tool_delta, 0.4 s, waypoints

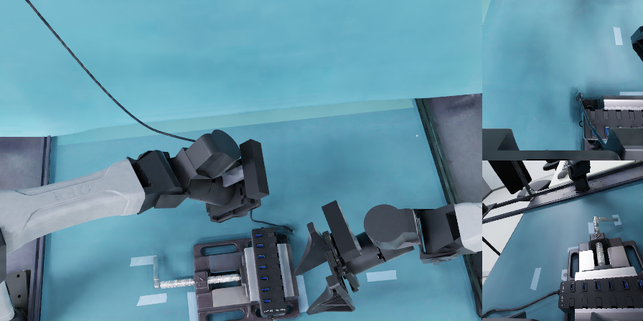R 114 849 144, -87 38 -32, -19 34 92, 74. L -3 856 302, 66 74 9, 13 1 -99, 32. Camera 963, 0 91 42, 100 0 0

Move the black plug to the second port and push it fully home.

L495503495497496501501
